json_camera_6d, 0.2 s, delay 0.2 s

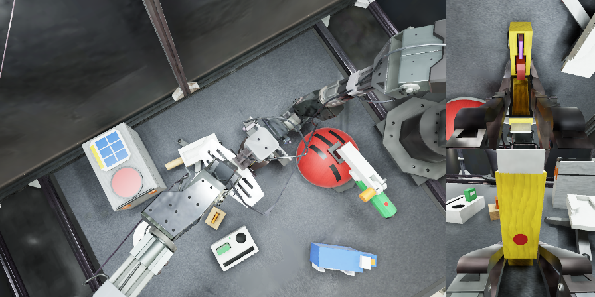R 45 48 734, -74 67 4, -67 -74 12, 29. L 38 40 653, 25 -7 96, -66 -74 12, 23. Camera 753, 0 -17 -99
{"right": {"position": [0.045, 0.048, 0.734], "rotation": [-0.114, -0.064, -0.991, -0.665, -0.736, 0.124], "gripper": 0.029}, "left": {"position": [0.038, 0.040, 0.653], "rotation": [-0.703, 0.672, 0.234, -0.665, -0.737, 0.121], "gripper": 0.023}}

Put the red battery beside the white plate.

{"right": {"position": [0.045, 0.048, 0.734], "rotation": [-0.114, -0.064, -0.991, -0.664, -0.737, 0.124], "gripper": 0.000}, "left": {"position": [0.031, 0.045, 0.688], "rotation": [-0.704, 0.677, 0.213, -0.669, -0.733, 0.119], "gripper": 0.024}}
